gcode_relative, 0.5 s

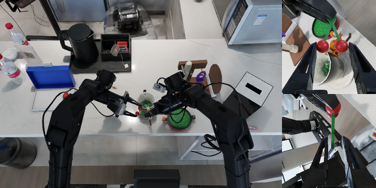R 314 3 167, -19 79 -58, 32 -51 -80, 20. L 341 50 160, -21 -88 -43, -69 44 -57, 43. Camera 2 28 918, 48 1 -88, 1 -100 0

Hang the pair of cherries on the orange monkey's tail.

T1 G91 G1 X0.0 Y0.0 Z-0.1 A-0.1 B0.2 C-0.1 S1.3
T2 G91 G1 X0.0 Y0.0 Z0.0 A0.0 B0.0 C0.0 S40.9
